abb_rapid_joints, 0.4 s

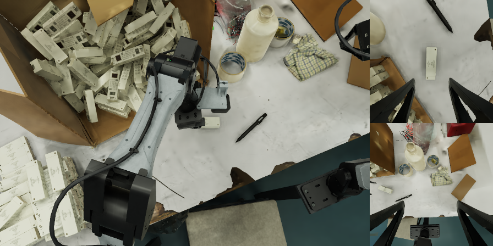R joints -13 76 98 -84 -5 -11, 269 -357 304, 47 -2 -88, -2 -100 1, 98. L joints -39 126 111 -70 17 68, 314 -13 86, -12 -27 -96, -95 32 3, 66. Camera 100 106 754, 29 -12 -95, -37 -93 0
T_ROB_R: MoveAbsJ [-13.1,76.2,98.3,-84.4,-5.0,-10.8], vmax, fine, tool0;
T_ROB_R: g_MoveTo 98.2;
T_ROB_L: MoveAbsJ [-39.4,126.3,111.2,-70.0,16.6,67.9], vmax, fine, tool0;
T_ROB_L: g_MoveTo 65.7;

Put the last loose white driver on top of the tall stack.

T_ROB_L: MoveAbsJ [-40.3,127.5,110.8,-67.7,18.7,69.9], vmax, fine, tool0;
T_ROB_L: g_MoveTo 65.9;
